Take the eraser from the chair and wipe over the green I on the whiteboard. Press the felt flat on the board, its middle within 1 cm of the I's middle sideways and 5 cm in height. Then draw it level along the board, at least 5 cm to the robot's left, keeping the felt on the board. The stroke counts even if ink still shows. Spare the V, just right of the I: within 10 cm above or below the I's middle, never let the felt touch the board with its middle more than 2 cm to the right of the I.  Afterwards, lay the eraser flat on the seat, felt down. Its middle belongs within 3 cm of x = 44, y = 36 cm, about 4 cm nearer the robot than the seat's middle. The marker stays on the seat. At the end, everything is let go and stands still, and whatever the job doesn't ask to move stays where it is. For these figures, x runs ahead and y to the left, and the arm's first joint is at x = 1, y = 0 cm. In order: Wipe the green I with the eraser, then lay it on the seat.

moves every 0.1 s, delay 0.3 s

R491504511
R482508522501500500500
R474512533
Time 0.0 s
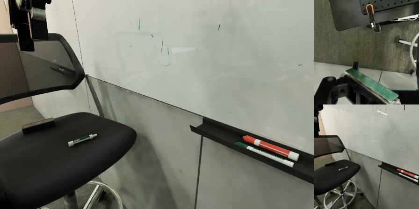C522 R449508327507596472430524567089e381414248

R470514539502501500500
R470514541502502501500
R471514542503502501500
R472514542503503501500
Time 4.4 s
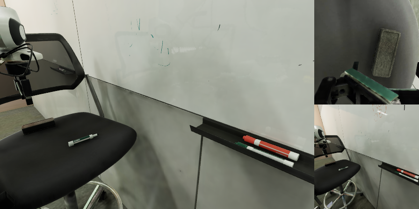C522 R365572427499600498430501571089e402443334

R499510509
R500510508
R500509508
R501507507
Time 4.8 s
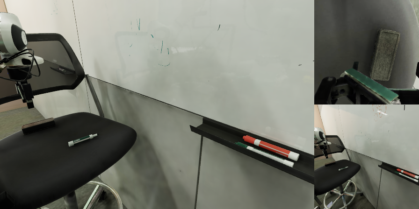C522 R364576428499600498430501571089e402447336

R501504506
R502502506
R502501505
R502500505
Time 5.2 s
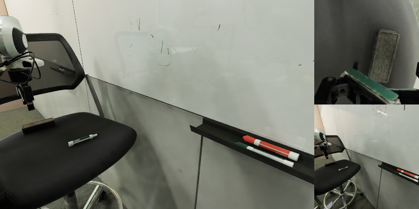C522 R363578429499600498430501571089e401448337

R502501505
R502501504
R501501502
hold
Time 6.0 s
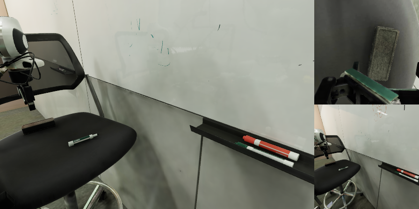C522 R364579430500600500431501572089e401449337

R502528507500511500483
R502540508500512500486
R500543506500510501500
R498539505500508501500
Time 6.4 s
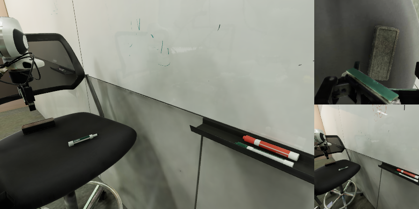C522 R364580431501600500434501575077e400451338

R498525505500505501500
R499518505
R499513504
R499512503
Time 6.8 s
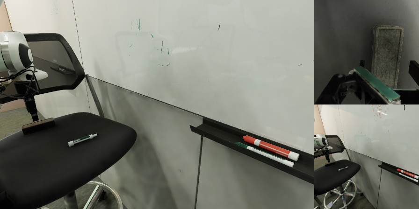C522 R365593431500600500441501581072e399457342

R499512502
R499512501
R500511501
R500511501
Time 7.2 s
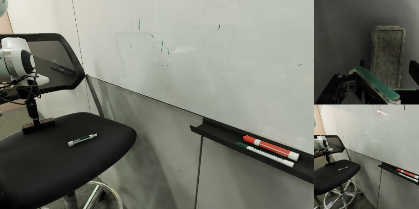C522 R364597432500600500442500582072e398461343

R500510501
R500508501
R500505501
R500502501
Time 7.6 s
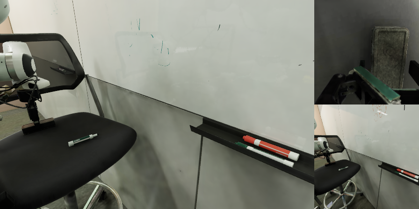C522 R364600432500600500442500582072e398463344

R500500501500500500460
R500499501500500500460
R500500500500500500460
R500500499500500500460
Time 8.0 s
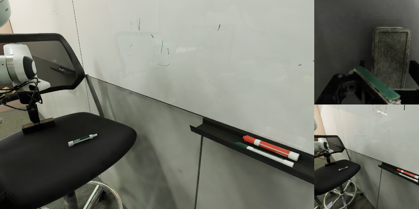C522 R364601432500600500442500582069e398464345

R500500499499500500460
R500501499499500500460
R500501499499500500460
R500501499499500500460
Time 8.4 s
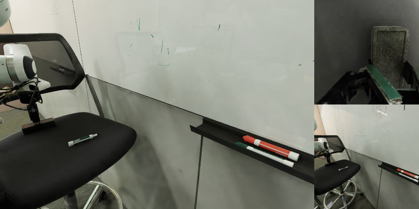C522 R364601433500600500442500582047e398464345

hold
hold
hold
hold
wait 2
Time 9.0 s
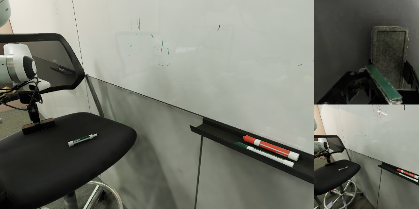C522 R364601433500600500442500582047e398465345

hold
hold
R503479499502500496490
R507458499504499492490
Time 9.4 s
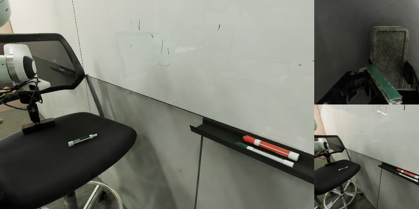C522 R364601433500600500442501582047e397463344

R516438500508499485490
R524423497510498479490
R533416493512498476490
R527435488509499482490
R532438486509499483490
R540440486510498483490
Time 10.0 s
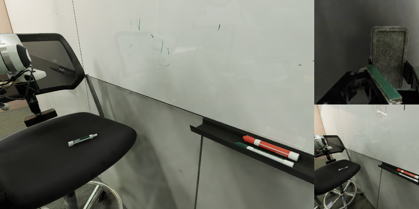C522 R368589437513599507441502581047e393457341

R548437488512498481490
R552433488513497481490
R553431487513497481490
R554433487513497482490
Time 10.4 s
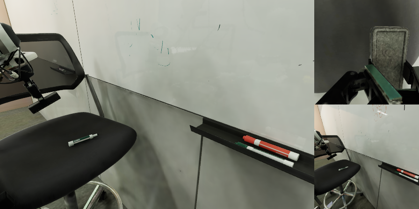C522 R379570438534592519440505580047e388443332

R554435487512497483490
R554438487512496484490
R554441488513496484490
R554443488513496485490
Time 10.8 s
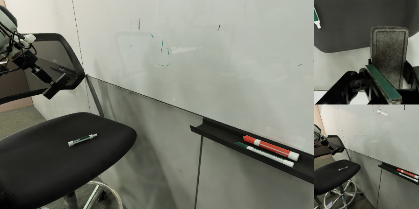C522 R396552440551580533439507579047e388434324

R553445489513496485490
R553447490513496486490
R553448491514495486490
R552449493514495486490
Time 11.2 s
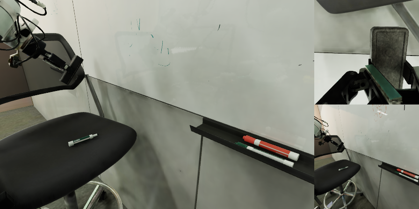C522 R412537441562566543437508578047e390428318

R552451494515495486490
R551452496516495485490
R551453498516495485490
R548456501517495485490
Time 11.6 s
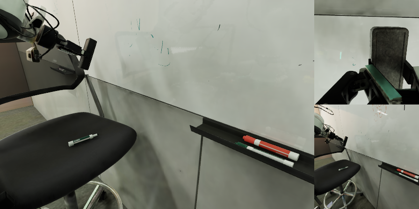C522 R430522443570546555436507576047e393424313

R545459503518495486490
R539463506518495487490
R534467509517496488490
R520482506511497492490
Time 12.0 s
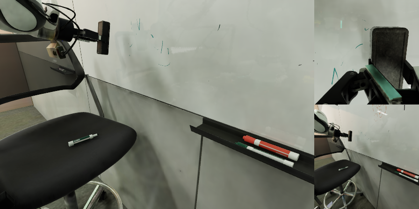C522 R448506446574521564434505575047e395422311

R509495504505498496490
R501502503
R498504502
R498504501
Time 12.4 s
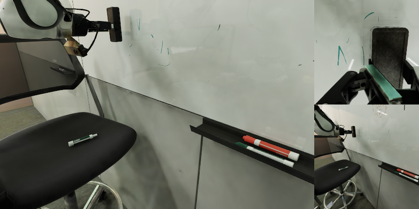C522 R458495449574501567433500574047e397423312

R498504500
R498504499
R499504499
R499503498
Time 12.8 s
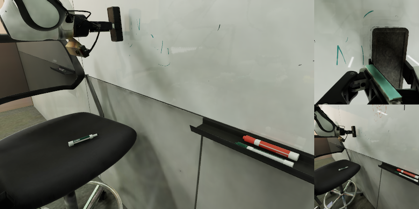C522 R458495450574499568432500574047e397423313

R499503498
R500503498
R500502498
R501501498
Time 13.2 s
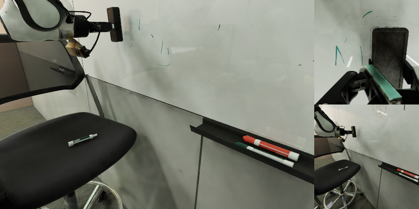C522 R458496450573499568432501573047e397423313

hold
R500499498
R499498499
R499498499
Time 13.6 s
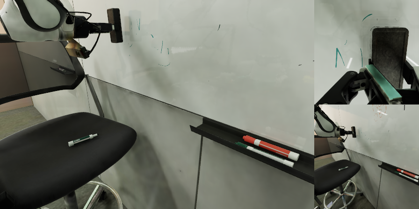C522 R458497450573500568432501573047e397423313

R499498499
R500498498
R500498498
R500498498
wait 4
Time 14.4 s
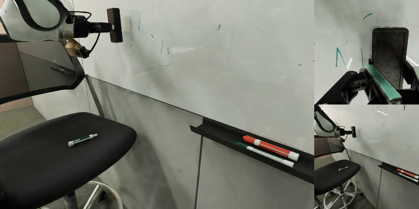C522 R458496449573500568432500573047e397423313

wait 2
R509500496
R518500491
R526500489
R528499489
R524499491
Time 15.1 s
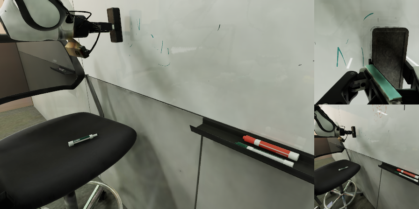C522 R459496449573500569431501573047e398423312

R518499497
R514499502
R511499505
R510499508e508504505
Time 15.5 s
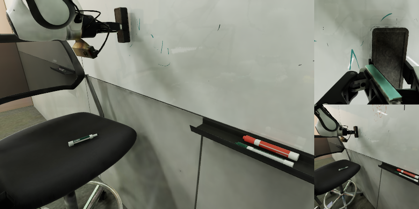C522 R467496446573500568432501573047e400422312

R511499510e508505506
R510499510
R510499511
R508501512
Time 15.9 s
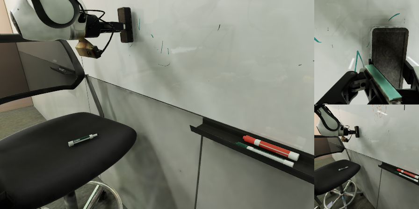C522 R470496446573500569431501573047e402422312

R505502512
R504503511
R503504511
R502505511
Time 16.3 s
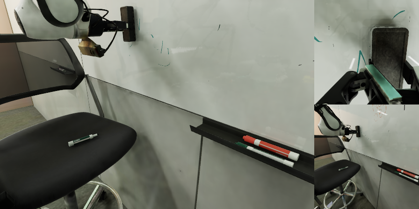C522 R472495446573500568432500573047e403422312

R502504510
R502503508
R504502506
R505500505
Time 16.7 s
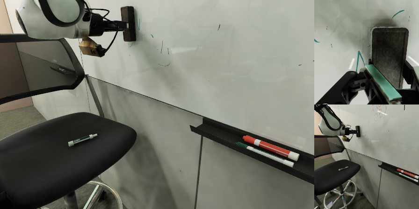C522 R472496447573501569431501573047e403423312

R505500505
R505500505
R506500506500500501490
R508500507499500502490
R509500508
R509499507499501502490
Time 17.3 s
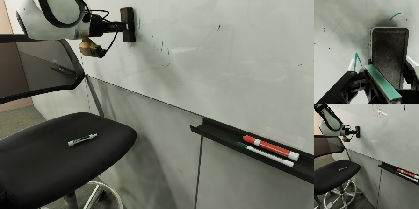C522 R471496448572501569431501572047e403423313

R505499510
R502498513
R495498521
R489497528
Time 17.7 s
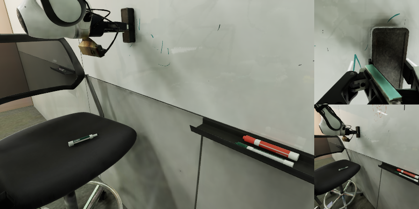C522 R471496448572503570430500572047e403423313

R484496533e501514519
R483495534e501514519
R488495530499502498490
R493495524500503498490
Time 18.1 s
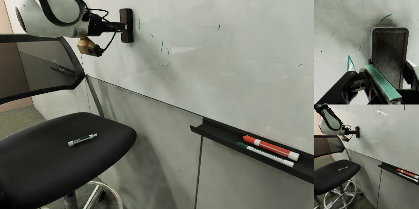C522 R467497452572504570430498572047e403424315

R497495520500503497490
R498495518500503497490
R500494516500503497490
R502494514500503497490
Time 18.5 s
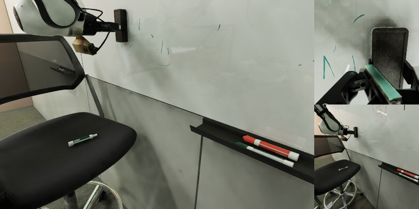C522 R462497458571505570430498571047e403426317

R502494514500503497490
R501493514500503497490
R501493515500503497490
R501493514501503497490
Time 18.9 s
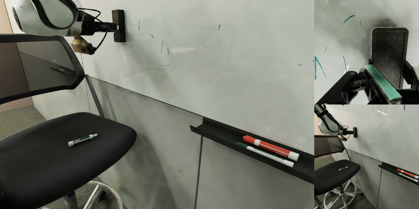C522 R460497461571506570430499571047e402428319

R503493512501503497490
R505493510501503497490
R506493509501503497490
R507493509500503496490
